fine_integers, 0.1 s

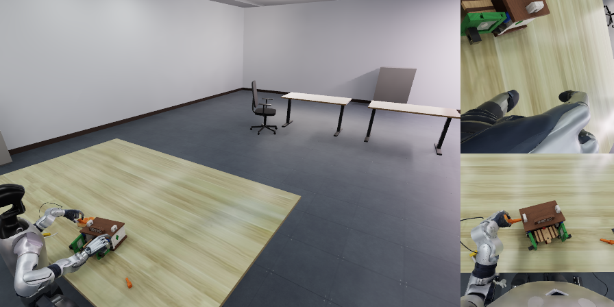R 242 -252 214, 72 29 -63, 69 -20 70, 42, tips -2 69 136, 0 124 134, -12 81 87, -26 81 86, -39 85 77. L 305 158 123, 16 -47 -87, 94 34 -1, 17, tips 4 82 132, 2 113 133, 12 82 88, 27 82 88, 40 85 79. Camera -206 -1270 1109, 76 50 -41, 55 -84 0
24175,-25154,21417,18999,17567,11613,4175,-208,6871,13615,-1,12434,13368,-1150,8074,8653,-2637,8135,8572,-3931,8487,7677,30493,15780,12303,15343,22068,-4286,1698,350,8163,13158,211,11324,13289,1174,8172,8811,2678,8198,8805,4013,8550,7934

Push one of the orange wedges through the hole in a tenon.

24175,-25133,21431,18965,17565,11632,4467,-215,6898,13609,-2,12432,13368,-1148,8075,8645,-2635,8135,8566,-3930,8487,7676,30577,15342,12224,15214,22102,-4288,0,346,8148,13166,213,11310,13285,1169,8175,8794,2680,8197,8814,4012,8550,7928
